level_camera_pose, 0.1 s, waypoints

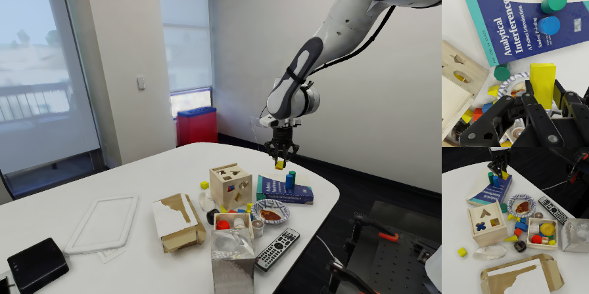R 228 422 865, 0 100 0, 90 0 -44, 29. Camera 612, -1 37 93, 100 4 0
R557605466500600500590500456029

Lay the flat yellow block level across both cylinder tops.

R572613484500600500583500444000
